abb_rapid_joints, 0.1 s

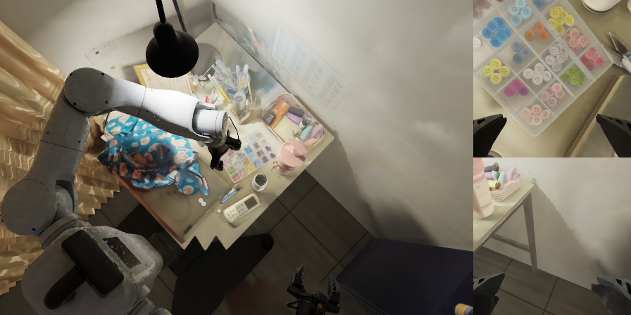R joints -110 -66 138 -115 -3 38 70, 366 -410 169, 76 30 -57, 39 -92 4, 79. L joints -5 -59 31 -87 -98 53 -6, 419 69 64, -5 -22 -97, -79 -59 17, 78. Camera 304 -122 1172, 13 14 -98, 72 -69 0
T_ROB_R: MoveAbsJ [-109.6,-66.4,138.1,-114.7,-2.7,37.7,70.4], vmax, fine, tool0;
T_ROB_R: g_MoveTo 78.8;
T_ROB_L: MoveAbsJ [-5.2,-58.9,30.6,-87.5,-98.3,53.3,-6.1], vmax, fine, tool0;
T_ROB_L: g_MoveTo 77.9;

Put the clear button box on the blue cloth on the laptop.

T_ROB_L: MoveAbsJ [-5.7,-60.4,31.8,-85.1,-96.8,53.1,-9.6], vmax, fine, tool0;
T_ROB_L: g_MoveTo 78.8;
